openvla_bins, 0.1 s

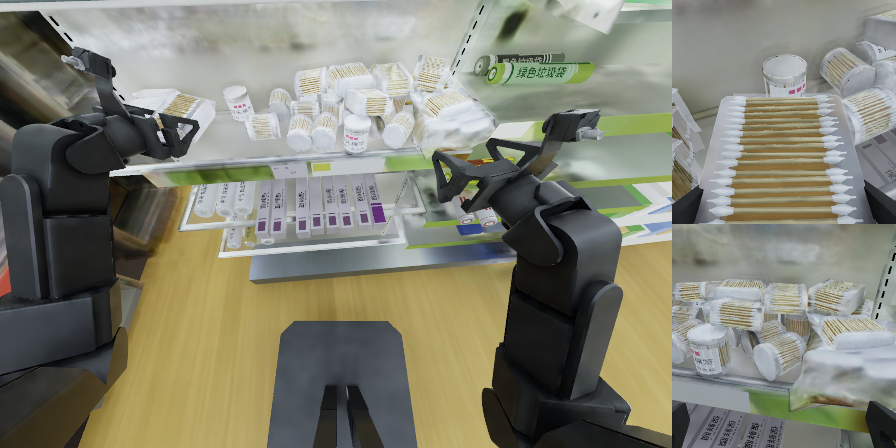R 208 -115 320, -29 -78 55, 96 -25 14, 99. L -310 -199 390, 25 -62 75, 96 26 -11, 72. Base. Camera 343, 0 -50 -87

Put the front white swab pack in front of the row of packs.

128 128 128 128 128 128 253 123 128 128 128 126 124 80 128 128 128
